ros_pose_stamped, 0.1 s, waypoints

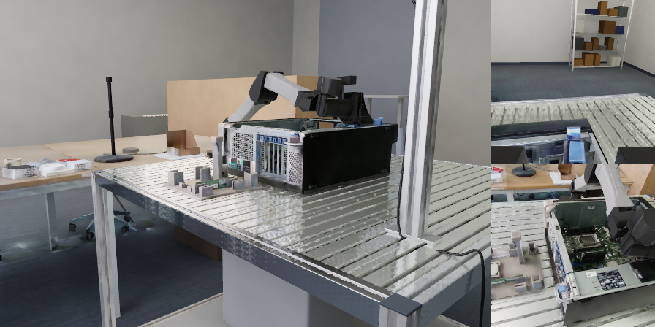R 442 425 184, -33 94 -3, 94 33 5, 19. Camera 1677 -135 283, -98 12 -18, 12 99 0
pose: {position: {x: 0.4422, y: 0.4250, z: 0.1840}, orientation: {x: -0.401, y: -0.596, z: -0.416, w: 0.558}}
gripper: {position: 0.0191}

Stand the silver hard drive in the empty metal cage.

pose: {position: {x: 0.4408, y: 0.4275, z: 0.1842}, orientation: {x: -0.403, y: -0.593, z: -0.416, w: 0.559}}
gripper: {position: 0.0360}
